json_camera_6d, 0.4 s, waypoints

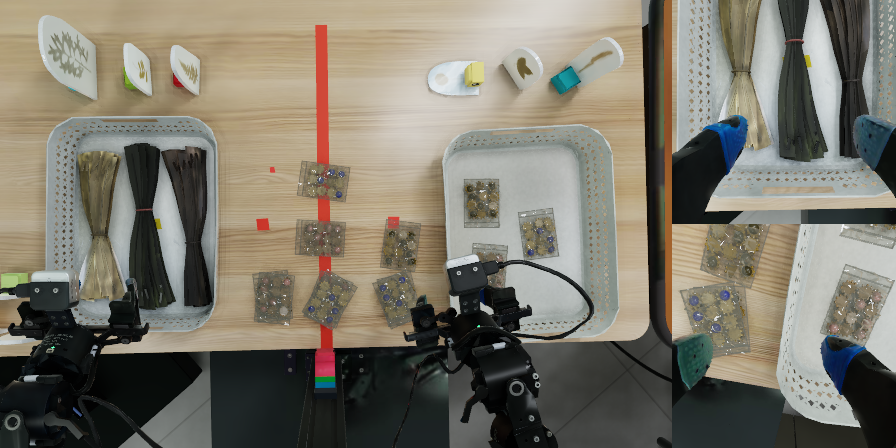R 166 103 746, -8 -31 95, 98 -21 1, 69. L -316 83 697, -1 -58 82, 100 0 1, 69. Camera 855, 1 0 -100
{"right": {"position": [0.166, 0.103, 0.746], "rotation": [-0.198, -0.925, -0.324, 0.977, -0.214, 0.014], "gripper": 0.069}, "left": {"position": [-0.316, 0.083, 0.697], "rotation": [0.001, -0.818, -0.575, 1.000, -0.004, 0.008], "gripper": 0.069}}

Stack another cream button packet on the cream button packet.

{"right": {"position": [0.111, 0.111, 0.753], "rotation": [-0.338, -0.901, -0.274, 0.936, -0.351, 0.000], "gripper": 0.070}, "left": {"position": [-0.316, 0.083, 0.697], "rotation": [0.001, -0.819, -0.574, 1.000, -0.004, 0.007], "gripper": 0.070}}
